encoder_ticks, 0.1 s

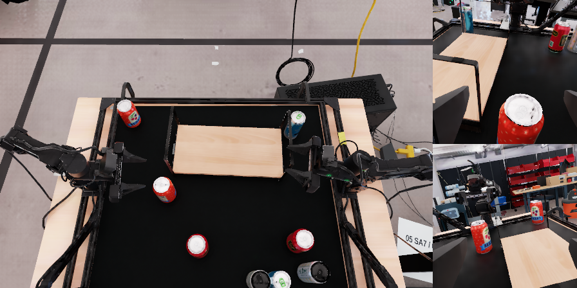R joints 7 0 -1 6 19 8, 29 -222 208, 22 97 9, 96 -20 -17, 80. L joints -25 12 17 -24 -27 -13, -16 236 197, 7 -95 -29, -99 -9 6, 80. Camera -306 -10 1045, 42 2 -91, 1 -100 -1
2126,2045,2032,2115,2267,2142,80,1765,2182,2237,1772,1736,1903,80

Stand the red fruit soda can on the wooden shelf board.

2126,2045,2032,2115,2267,2142,80,1703,2301,2313,1670,1692,1814,80
